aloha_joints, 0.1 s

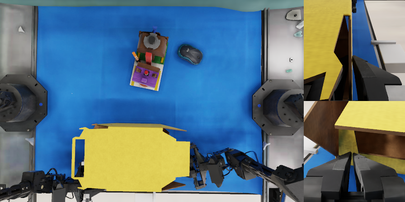R joints 43 38 48 29 -82 -1, -228 -85 40, -27 96 -8, 96 27 0, 0. L joints -65 35 41 -65 -81 13, -268 134 64, -1 -100 -7, -100 1 0, 2. Camera 3 -3 722, 2 0 -100, 2 -100 0
[-1.136, 0.611, 0.711, -1.140, -1.414, 0.222, 0.04, 0.758, 0.661, 0.845, 0.500, -1.439, -0.016, 0.00]

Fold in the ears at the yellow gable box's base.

[-1.136, 0.611, 0.711, -1.141, -1.414, 0.222, 0.00, 0.962, 0.660, 0.793, 0.889, -1.436, -0.083, 0.01]
